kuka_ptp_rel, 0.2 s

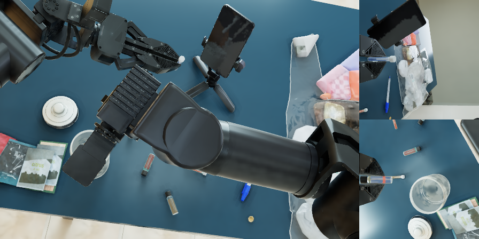R joints -70 -24 82 -114 41 22 95, 421 20 166, 30 0 -95, 45 88 14, 12. L joints -58 27 -60 -64 36 -3 -60, 547 -49 212, 1 -95 -31, -99 4 -14, 7. Camera 123 -1 868, 41 -10 -90, 10 -98 16

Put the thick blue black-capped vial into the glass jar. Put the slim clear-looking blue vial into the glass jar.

R: PTP_REL {A1 2.29, A2 5.50, A3 -2.74, A4 5.57, A5 -6.91, A6 3.74, A7 -0.26}
R: GRIP(0.0)
L: PTP_REL {A1 -0.67, A2 0.24, A3 -0.95, A4 0.25, A5 -1.65, A6 -1.92, A7 -2.08}
L: GRIP(0.0)
